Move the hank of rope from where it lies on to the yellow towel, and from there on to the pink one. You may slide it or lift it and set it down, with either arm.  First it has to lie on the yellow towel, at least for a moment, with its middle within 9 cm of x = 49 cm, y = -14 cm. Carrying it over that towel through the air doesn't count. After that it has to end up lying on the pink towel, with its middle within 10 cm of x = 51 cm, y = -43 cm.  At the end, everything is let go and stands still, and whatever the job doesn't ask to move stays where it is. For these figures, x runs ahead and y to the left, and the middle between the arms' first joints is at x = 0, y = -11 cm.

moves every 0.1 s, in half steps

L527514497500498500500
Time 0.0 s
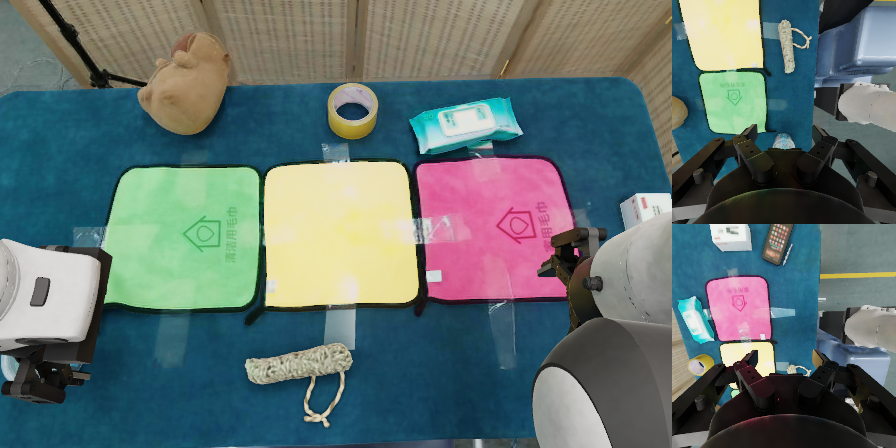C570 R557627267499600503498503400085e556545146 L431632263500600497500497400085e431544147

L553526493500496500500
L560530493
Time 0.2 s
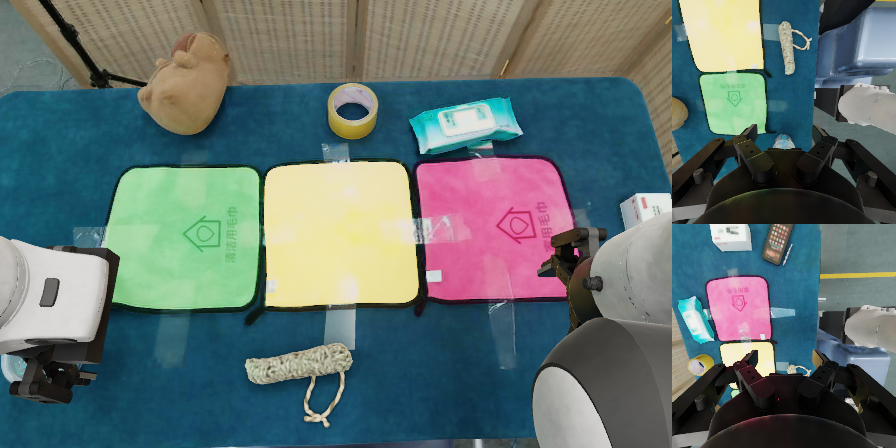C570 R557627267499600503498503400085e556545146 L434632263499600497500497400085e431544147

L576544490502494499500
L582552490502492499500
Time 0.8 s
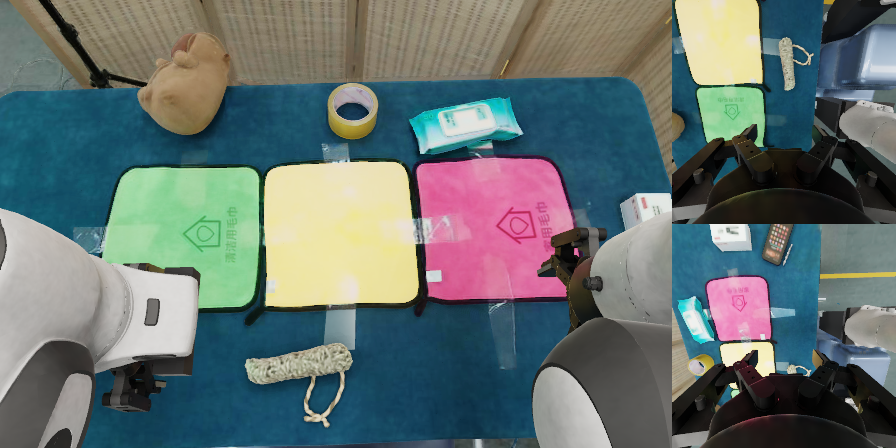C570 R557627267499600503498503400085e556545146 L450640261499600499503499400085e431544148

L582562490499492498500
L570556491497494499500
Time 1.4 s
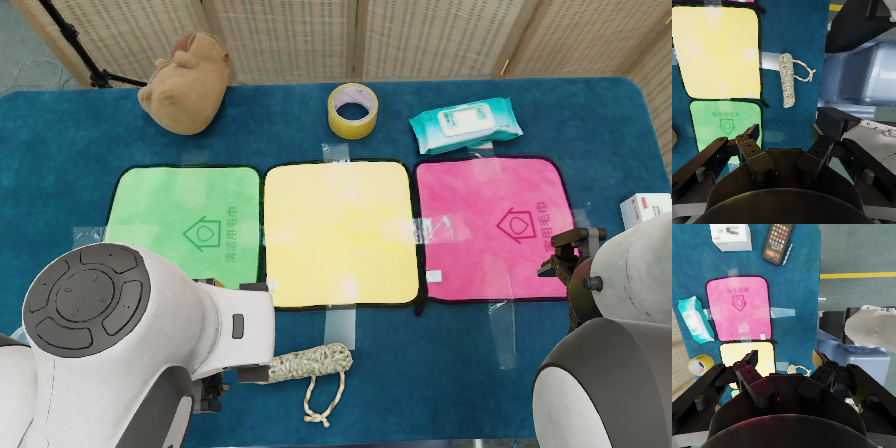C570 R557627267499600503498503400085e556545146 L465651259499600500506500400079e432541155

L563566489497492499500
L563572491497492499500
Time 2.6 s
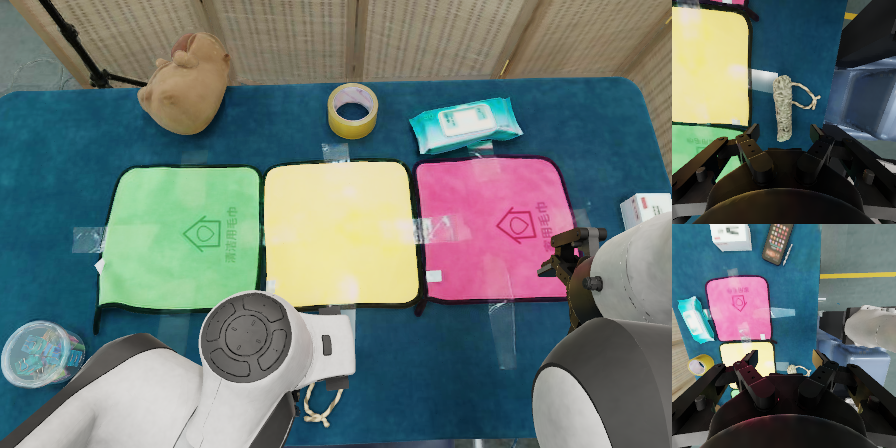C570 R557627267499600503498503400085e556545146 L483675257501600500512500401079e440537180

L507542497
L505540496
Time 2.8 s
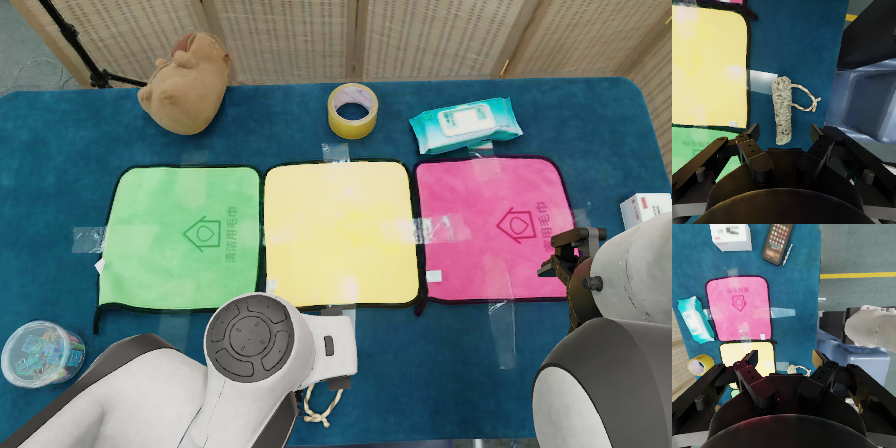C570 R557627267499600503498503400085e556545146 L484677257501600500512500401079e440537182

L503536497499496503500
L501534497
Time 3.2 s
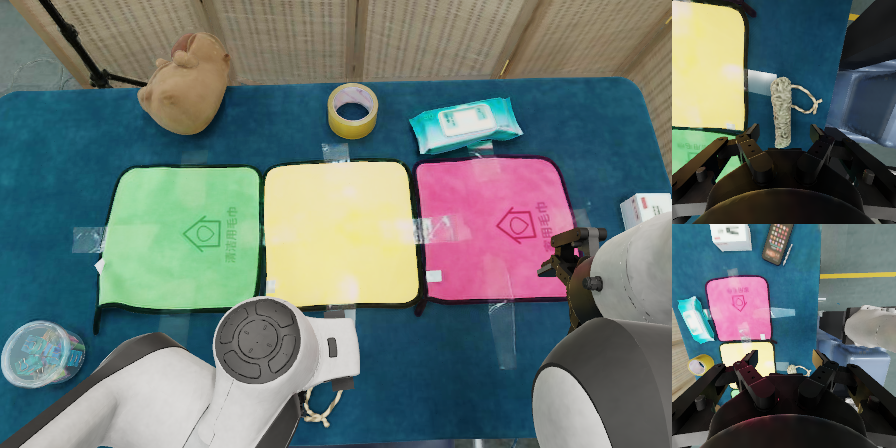C570 R557627267499600503498503400085e556545146 L484681257501600500513500401079e441537186

L500526500
L499520498
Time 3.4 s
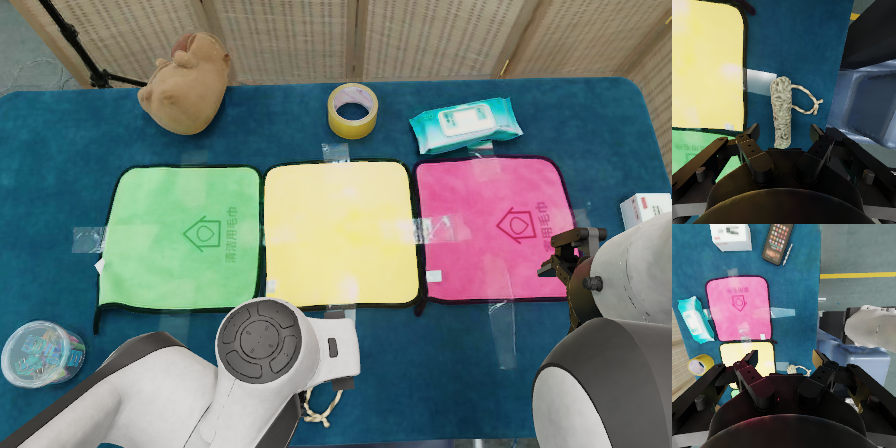C570 R557627267499600503498503400085e556545146 L484682257501600500513499401079e442537187

L500516500
L498512501
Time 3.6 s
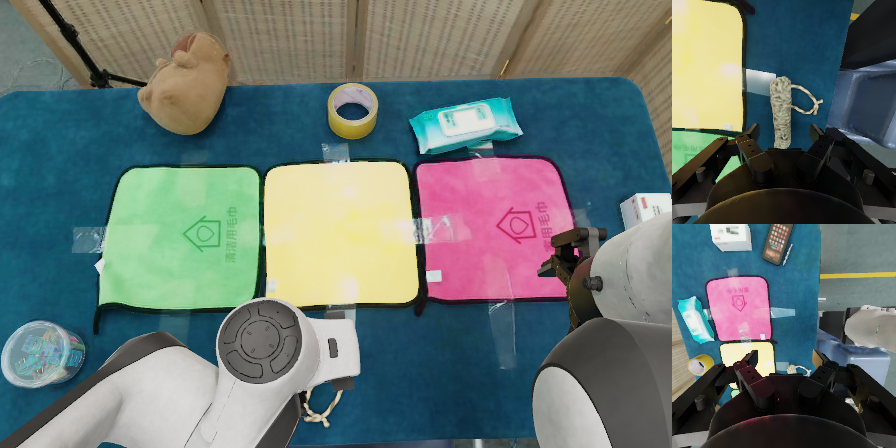C570 R557627267499600503498503400085e556545146 L484682257501600499513499401079e442537188

L498512501
L498512501
L498512501
L498512501
L498512501
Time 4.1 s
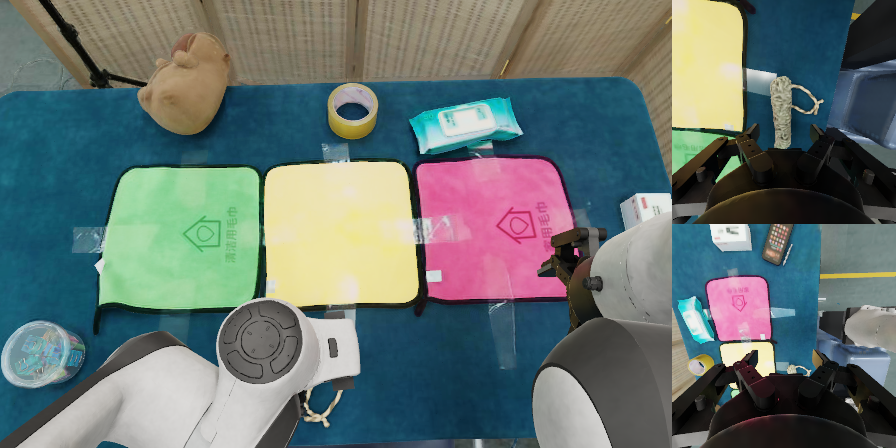C570 R557627267499600503498503400085e556545146 L484682257500600500513500401079e442538188

L500510500
L500508500
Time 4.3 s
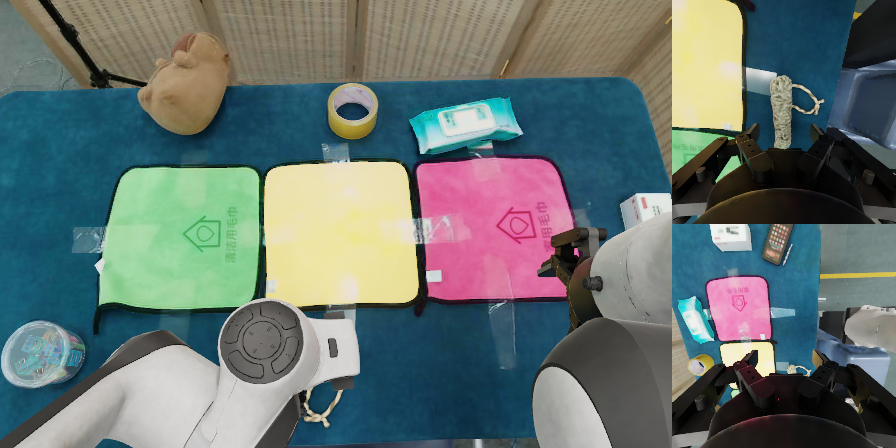C570 R557627267499600503498503400085e556545146 L484683257500600500514500401079e442538189

L502504499
hold
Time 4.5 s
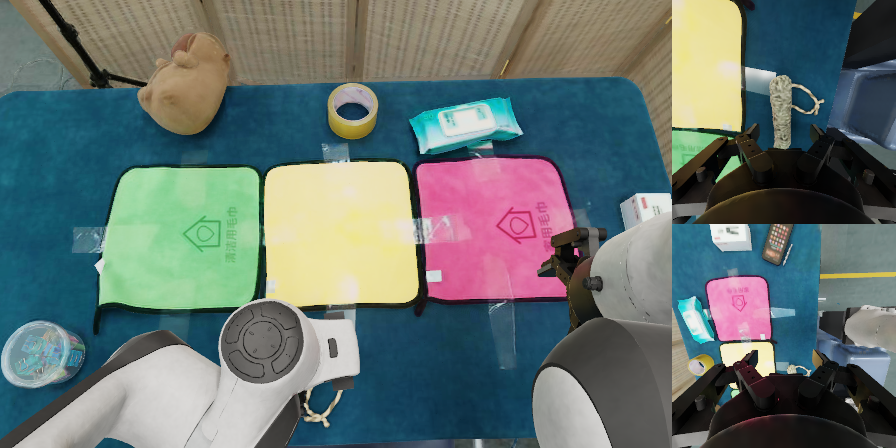C570 R557627267499600503498503400085e556545146 L484684257500600499514499401079e442538189

hold
hold
L495522504502498499500
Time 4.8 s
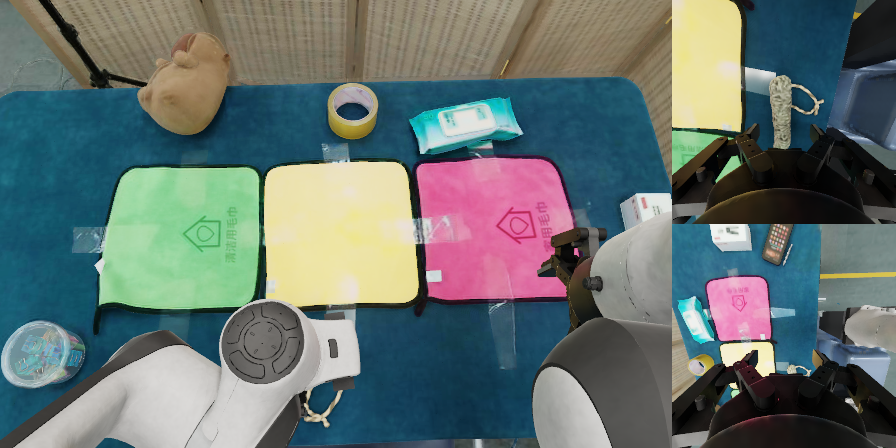C570 R557627267499600503498503400085e556545146 L484684257500600500514500401079e442538190

L488546507
L486568504500496500500
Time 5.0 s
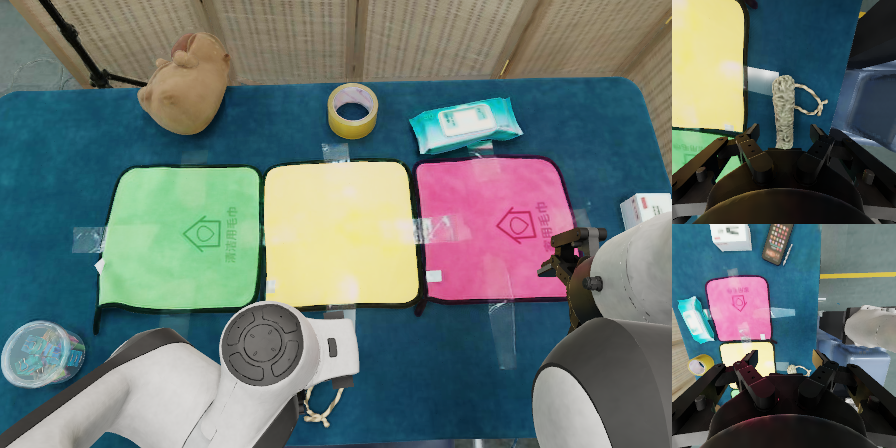C570 R557627267499600503498503400085e556545146 L483686258500600501514501401079e442538193

L488578498
L493574494
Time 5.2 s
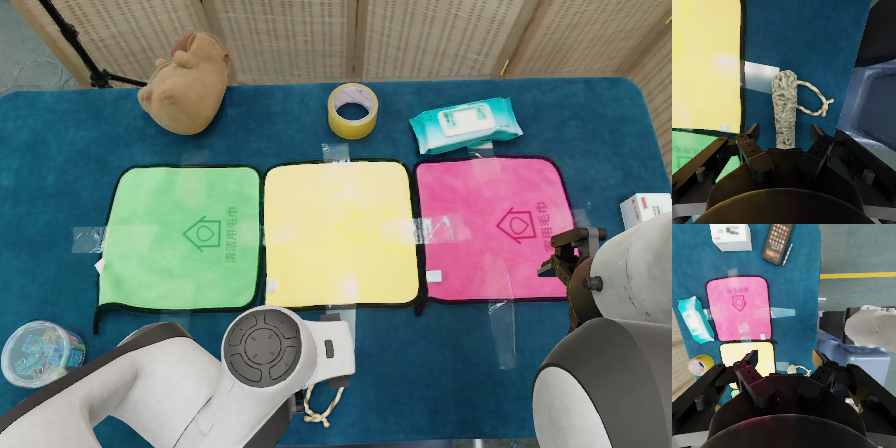C570 R557627267499600503498503400085e556545146 L482691258499600502515502401079e443539199

L496556495
L498544501
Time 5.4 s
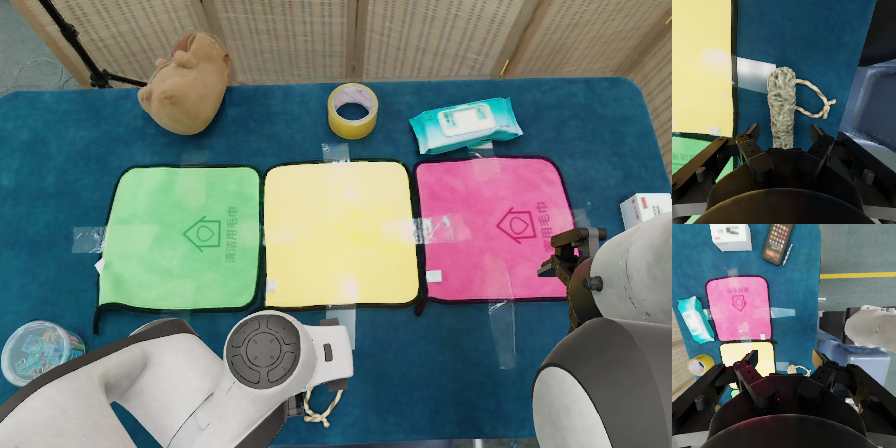C570 R557627267499600503498503400085e556545146 L482696257500600500515500401079e443541205

L498534505
L499530509
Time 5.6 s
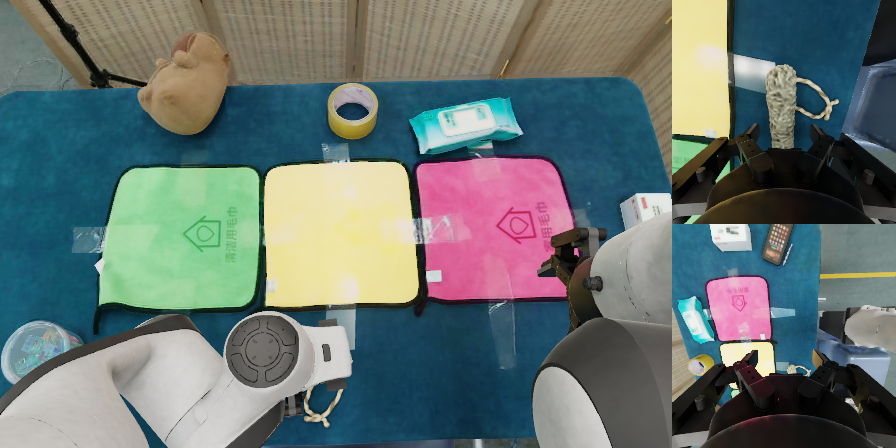C570 R557627267499600503498503400085e556545146 L482698257500600500515500401079e443542209

L500528506
L503524503
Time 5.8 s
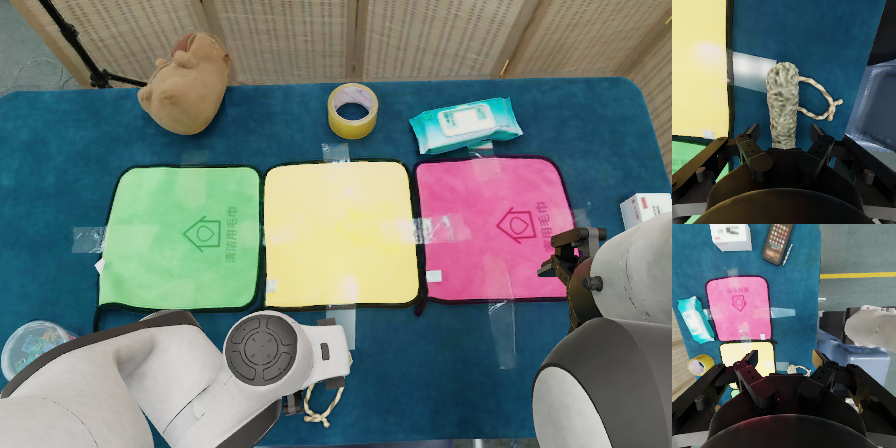C570 R557627267499600503498503400085e556545146 L482700257500600500516500401079e443543211

L503524503
L503522503
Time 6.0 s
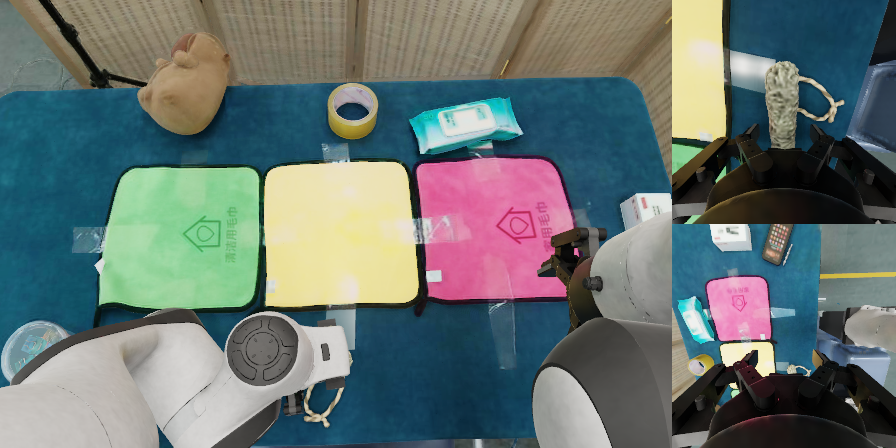C570 R557627267499600503498503400085e556545146 L482701257500600500516500401079e443544213

L502522504
L502516504
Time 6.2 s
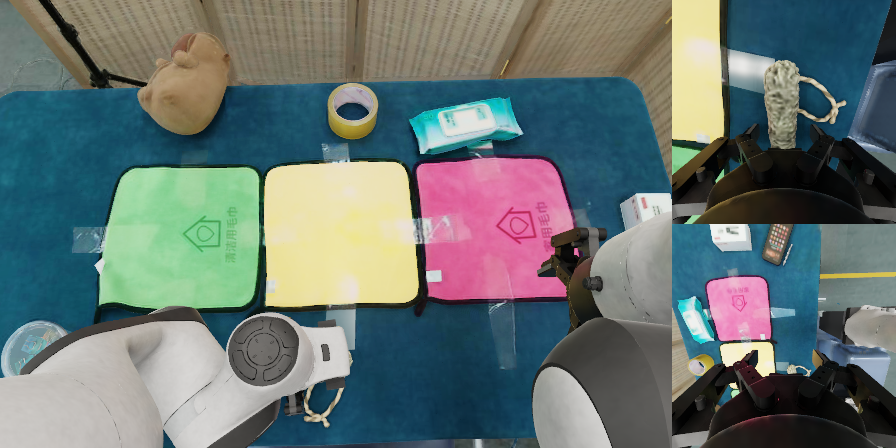C570 R557627267499600503498503400085e556545146 L482703257500600500516500401079e444545215

L502510504
L502506506501500502460
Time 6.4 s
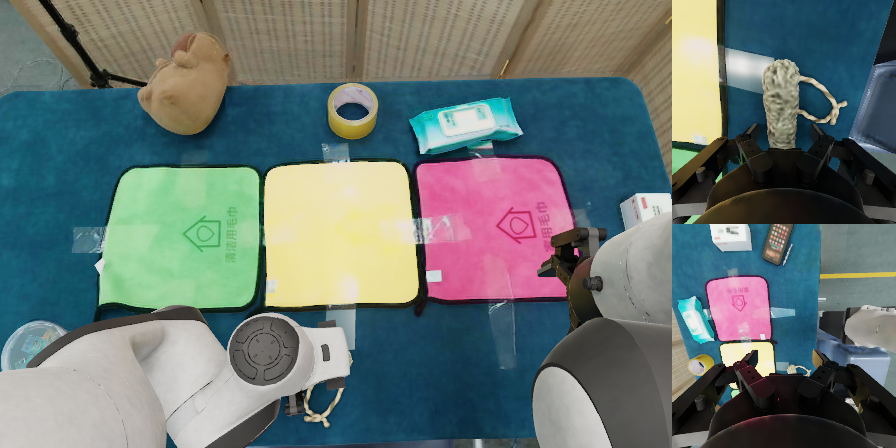C570 R557627267499600503498503400085e556545146 L482704257501600500516499401077e444545216

L500502506501500502460
L500500506501500502460
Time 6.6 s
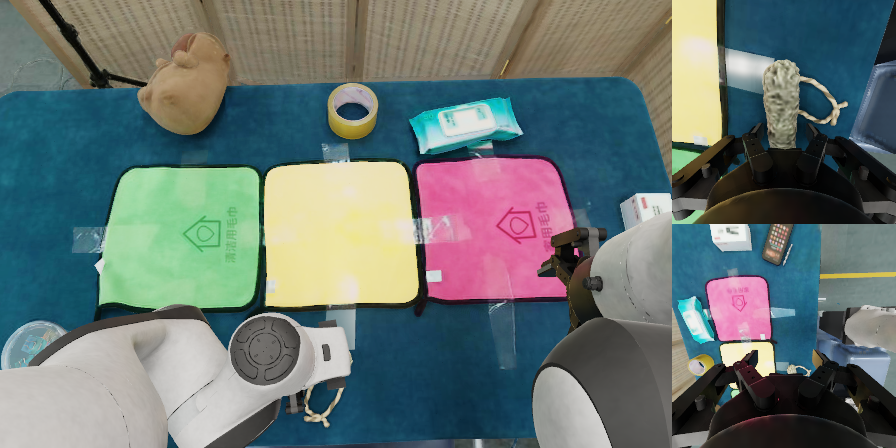C570 R557627267499600503498503400085e556545146 L482704257500600500516500401062e444545216

L500500504501500502460
L500500504501500502460
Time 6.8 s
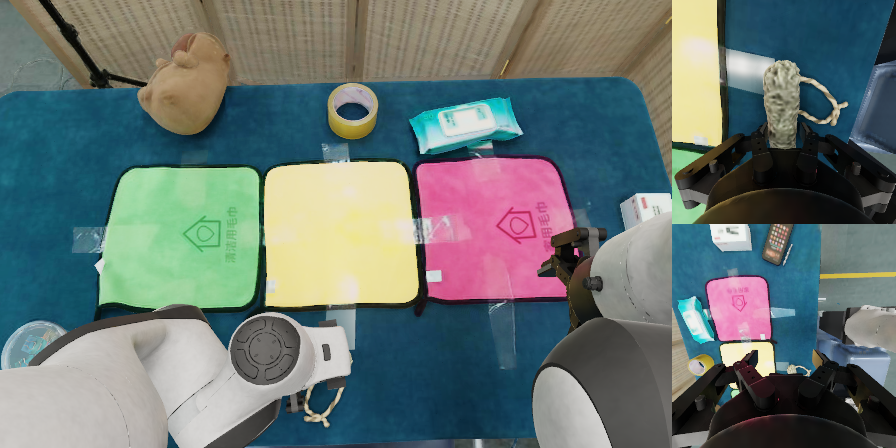C570 R557627267499600503498503400085e556545146 L482704257501600500516500401044e444545216

L500500504501500502460
L499502503501500502461
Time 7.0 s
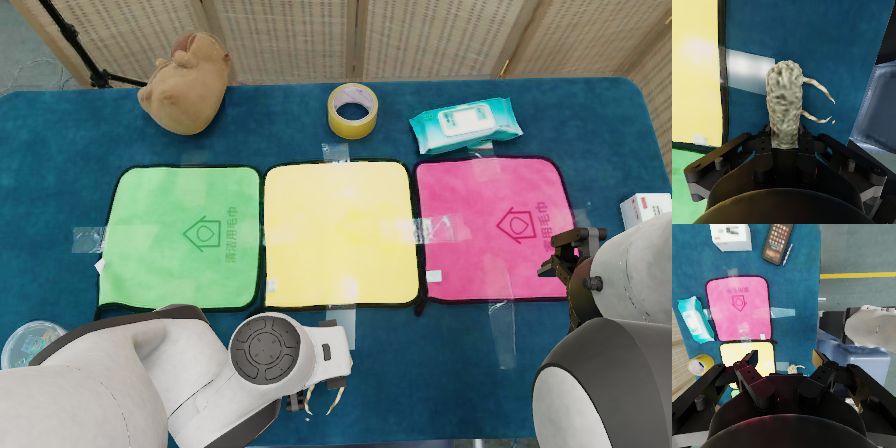C570 R557627267499600503498503400085e556545146 L482704257500600500516500401034e444545216

L499502503501500502466
L499500503501500502466
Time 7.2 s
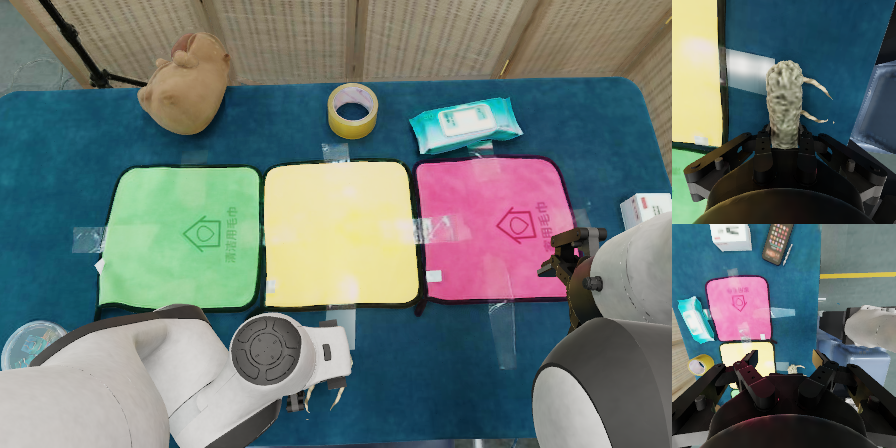C570 R557627267499600503498503400085e556545146 L482704257500600500516500401034e444545216

L499500503500500500466
hold
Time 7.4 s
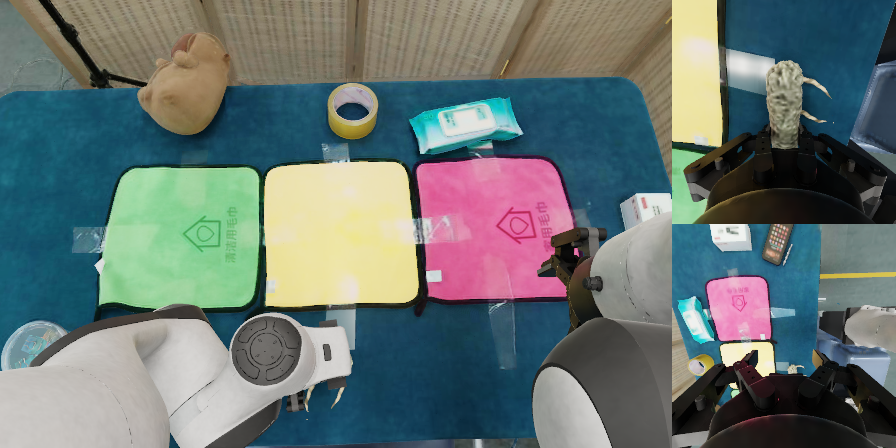C570 R557627267499600503498503400085e556545146 L482704257500600500516500401034e444545216

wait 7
L503474512
L504446520
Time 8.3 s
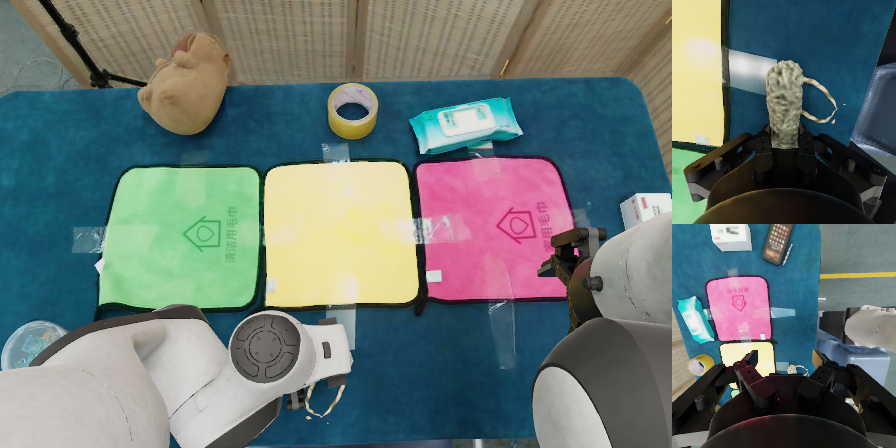C570 R557627267499600503498503400085e556545146 L483703258501600500517499401034e444545216

L511434543
L511428563
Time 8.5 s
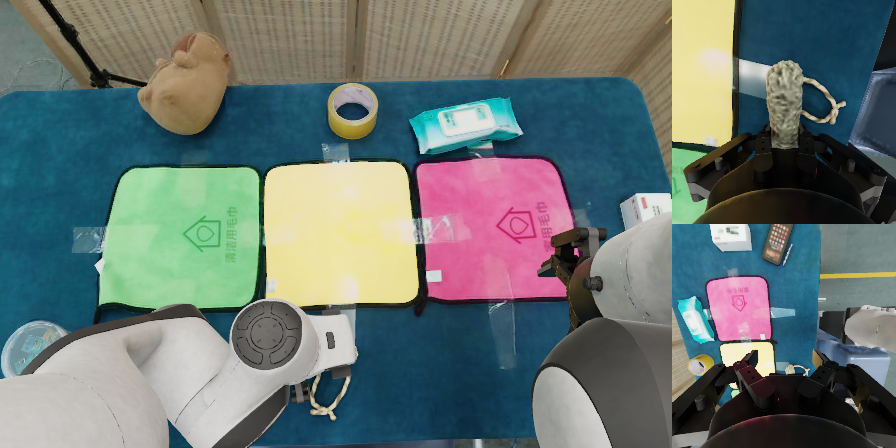C570 R557627267499600503498503400085e556545146 L485699261502600499517499402034e443544214

L508436570502504506490
L511450578500504506490
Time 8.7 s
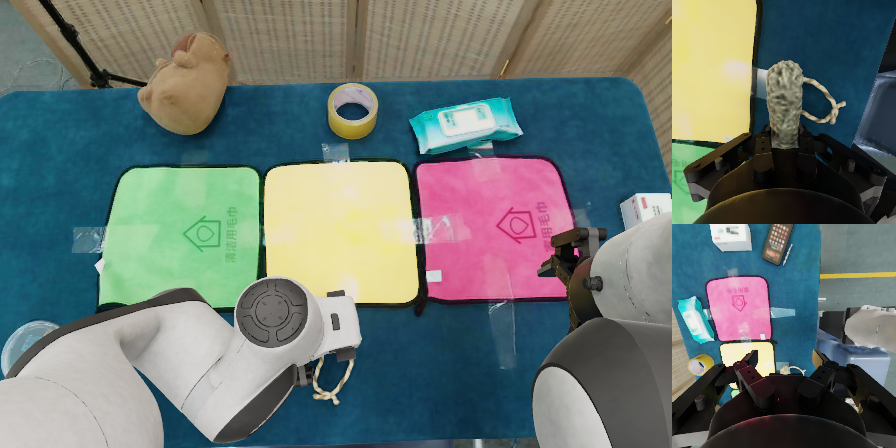C570 R557627267499600503498503400085e556545146 L486695267502600501517501401034e443543212

L513464579
L517474577
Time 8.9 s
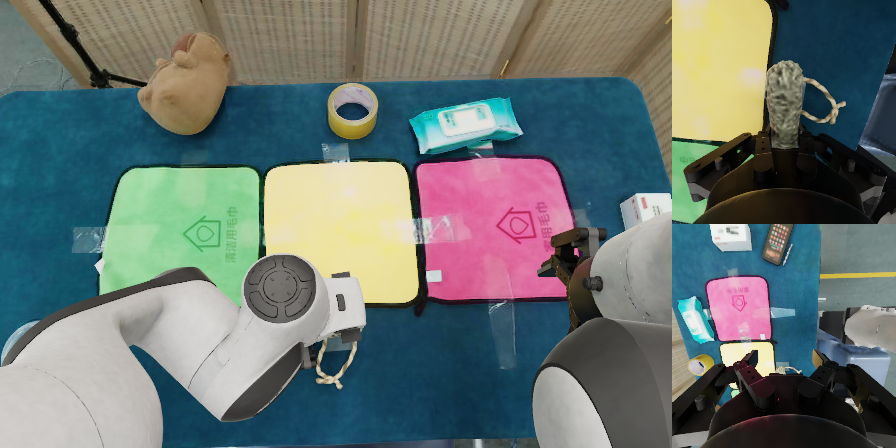C570 R557627267499600503498503400085e556545146 L488692273501600502517501401034e443543212

L519486583
L519494587
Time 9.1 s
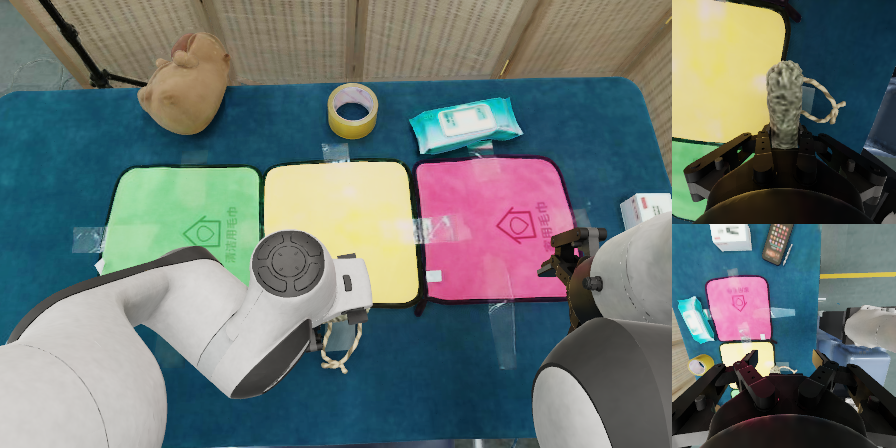C570 R557627267499600503498503400085e556545146 L490690279501600502517502402034e443544214

L517500588494504502490
L519506592495504504490
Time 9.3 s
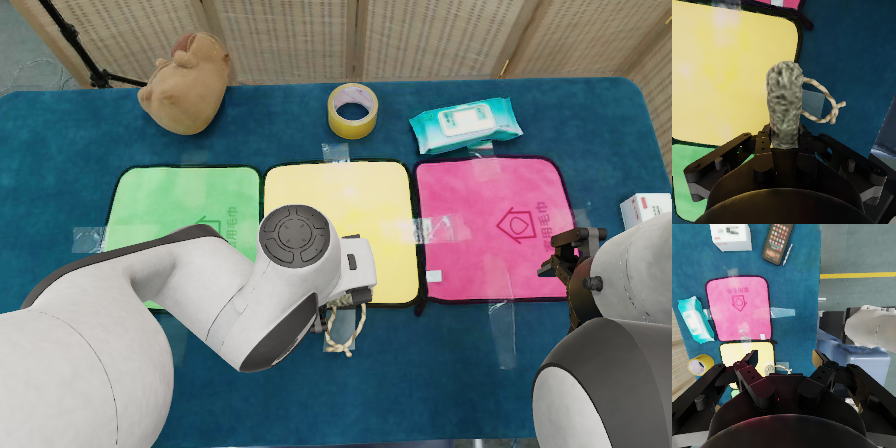C570 R557627267499600503498503400085e556545146 L491690286502600501518501402034e443546218

L521508593497504503490
L520508591497504503490
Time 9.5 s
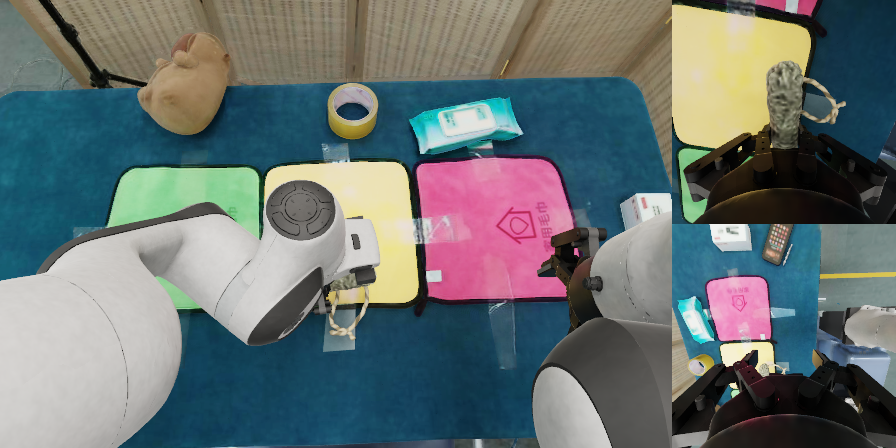C570 R557627267499600503498503400085e556545146 L493690292502600501518501402034e443548222

L524520590498504505490
L522526584498506505490
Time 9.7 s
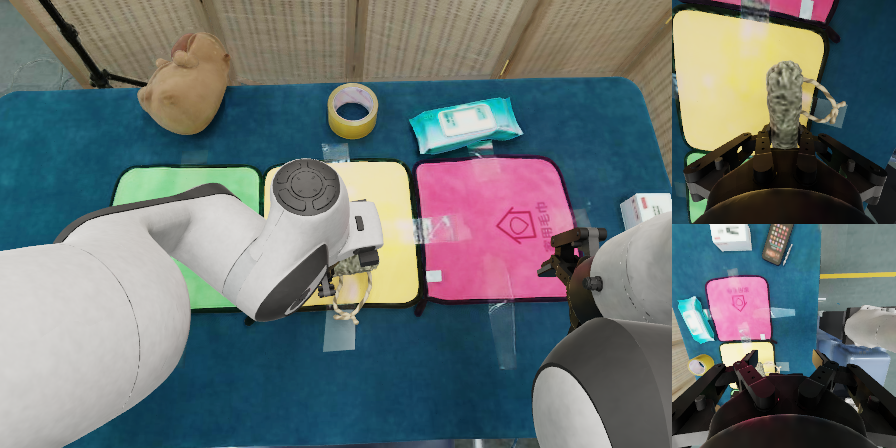C570 R557627267499600503498503400085e556545146 L494691299502600501518501402034e444551227

L522530575498506505490
L516524554498504505490
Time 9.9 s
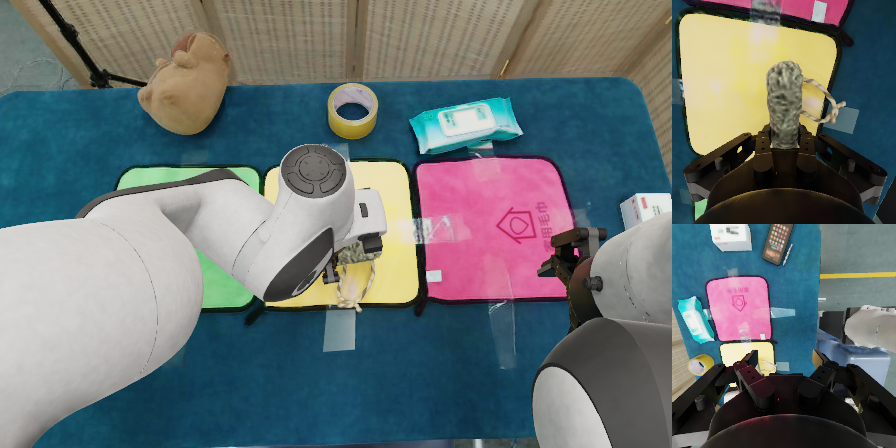C570 R557627267499600503498503400085e556545146 L496694304502600501518500402034e445555231

L511528537498504505490
L505528524498504505490
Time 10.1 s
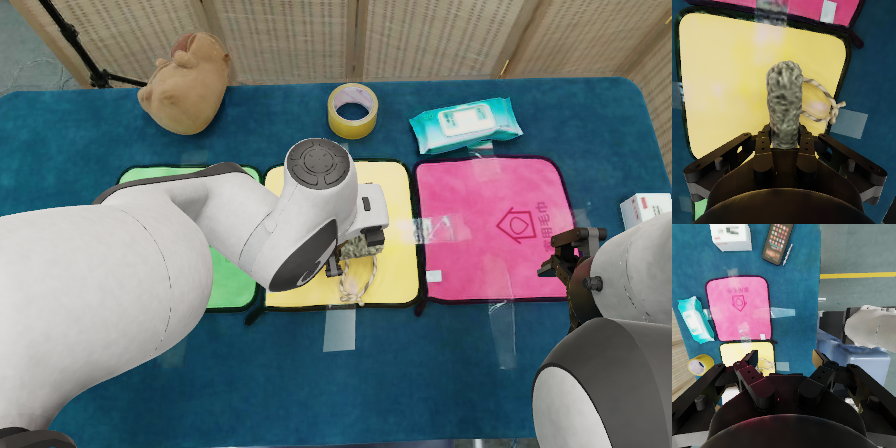C570 R557627267499600503498503400085e556545146 L497696306502600500518500402034e445557234

L502526516500504504490
L502524514500504504490
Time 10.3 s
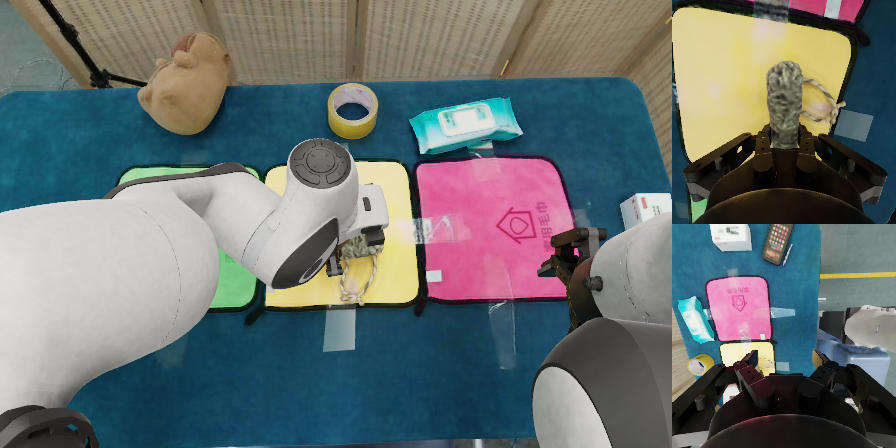C570 R557627267499600503498503400085e556545146 L497699306502600499517499402034e446559236

L502518514502504504490
L504514514
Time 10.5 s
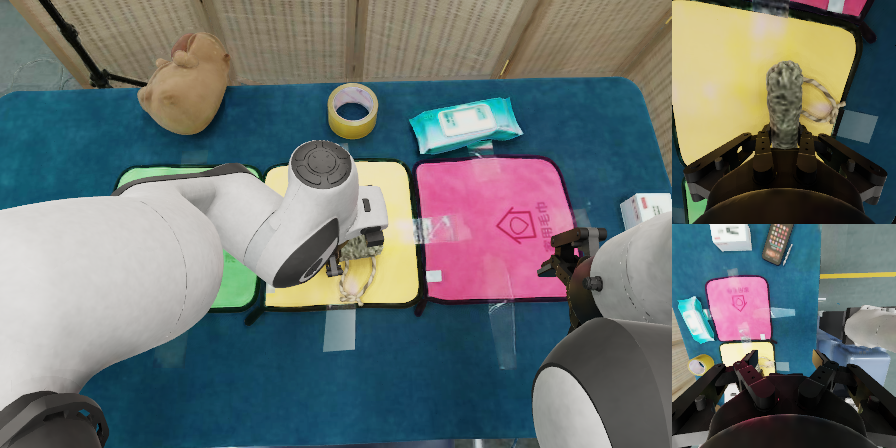C570 R557627267499600503498503400085e556545146 L497701307501600498517498401034e446560237

L504512514
L503510512
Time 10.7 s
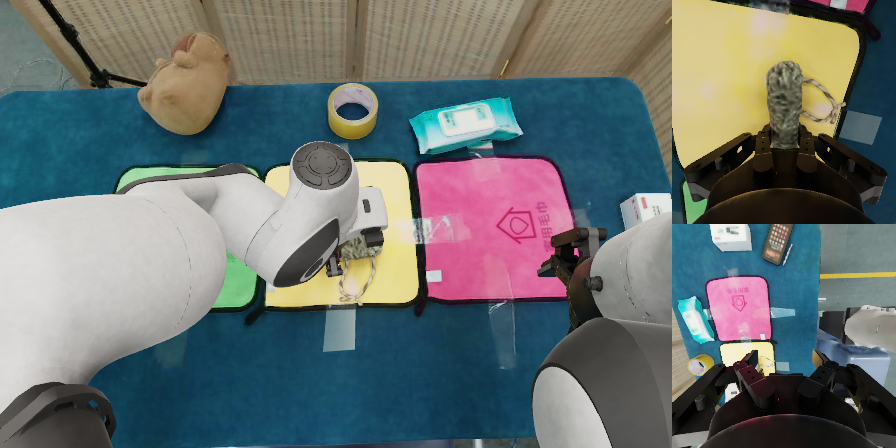C570 R557627267499600503498503400085e556545146 L497703307501600498517498401034e447561238

L503510512
L503510512
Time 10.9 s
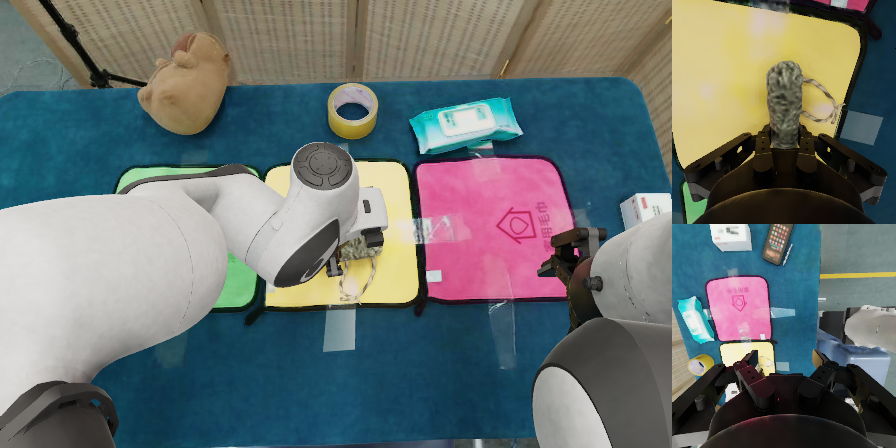C570 R557627267499600503498503400085e556545146 L497703307501600498516498401034e447561238

L503510512
L504508509
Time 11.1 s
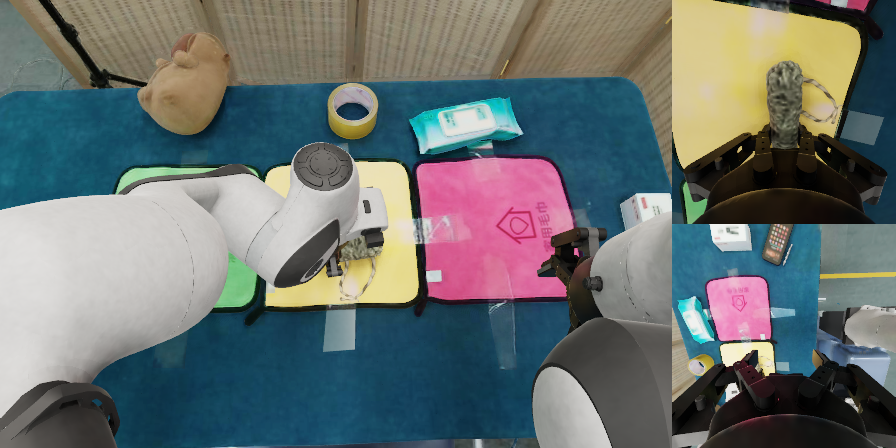C570 R557627267499600503498503400085e556545146 L497703307501600498516498401034e447562238

L504508509
L504508509
L504508509
L504508509
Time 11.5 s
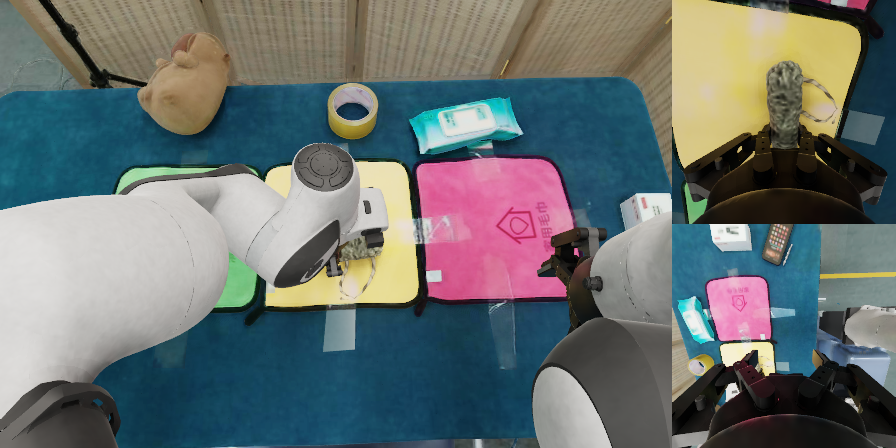C570 R557627267499600503498503400085e556545146 L497703307501600499516499401034e447562238

L504508509
L503508507
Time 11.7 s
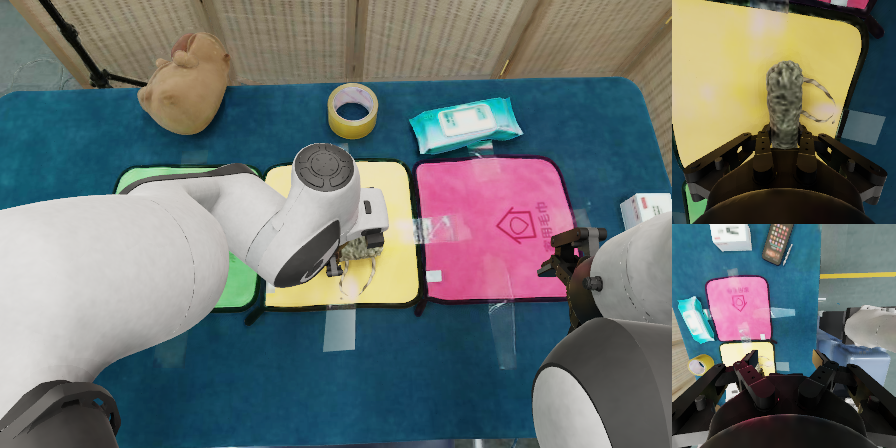C570 R557627267499600503498503400085e556545146 L497703307501600499515499401034e447562238

L503508507
L516480508
L531452511
L556442514
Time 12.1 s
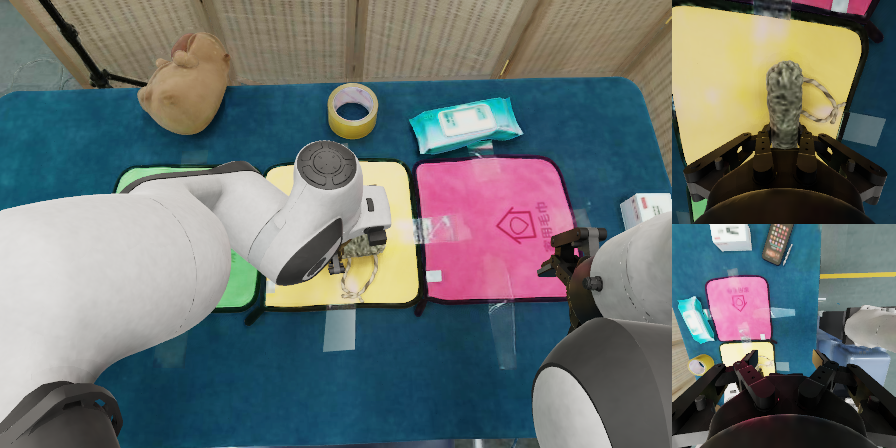C570 R557627267499600503498503400085e556545146 L499702309501600500515500401034e447562238

L576436510
L587436505
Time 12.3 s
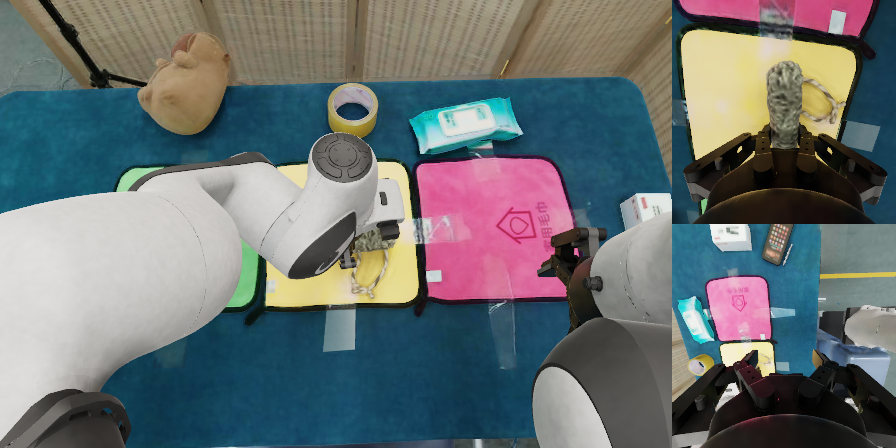C570 R557627267499600503498503400085e556545146 L504698310501600501514501401034e449562238

L595444504
L597454503497496503490
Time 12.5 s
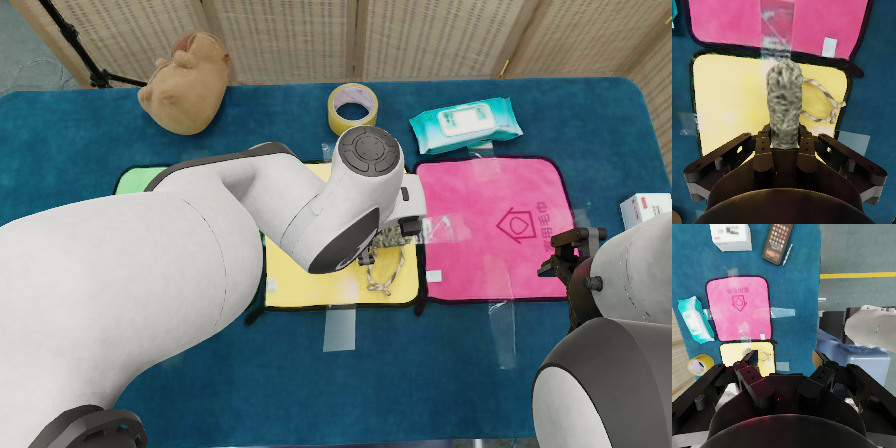C570 R557627267499600503498503400085e556545146 L511695311501600502514502401034e452562237

L598464507494496502490
L599474509494496502490
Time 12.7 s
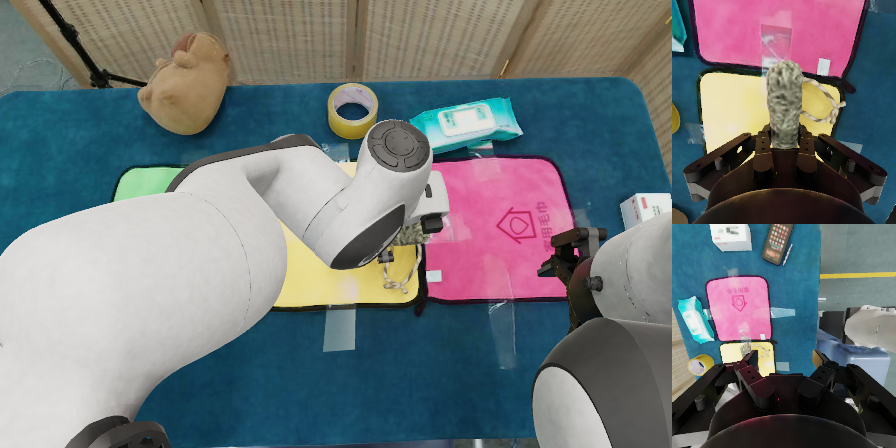C570 R557627267499600503498503400085e556545146 L518692311500600502514502401034e455563237

L600480513494496500490
L600482513496494500490
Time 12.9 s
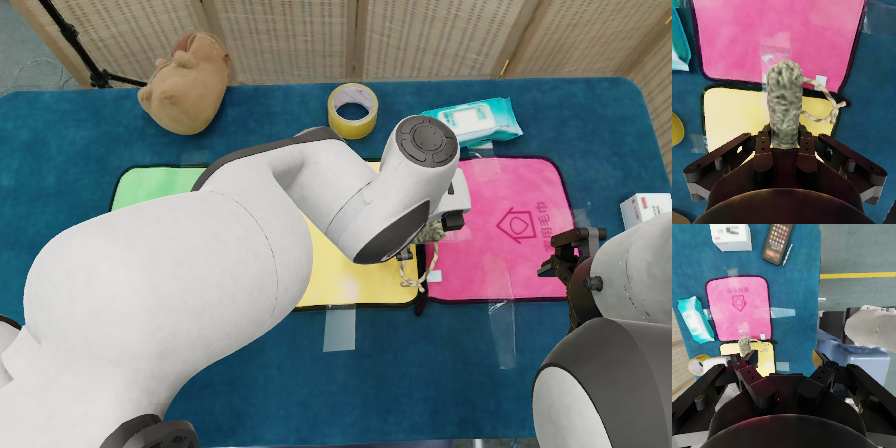C570 R557627267499600503498503400085e556545146 L525692312500600502513502401034e458565238

L601484514496494500490
L601484514496494500490
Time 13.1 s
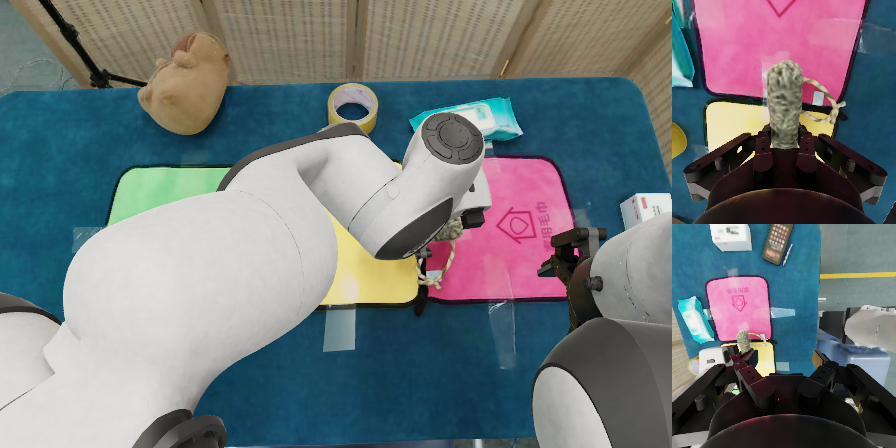C570 R557627267499600503498503400085e556545146 L533692313500600502514502401034e461569239

L602484516496496502490
L603486518496496502490
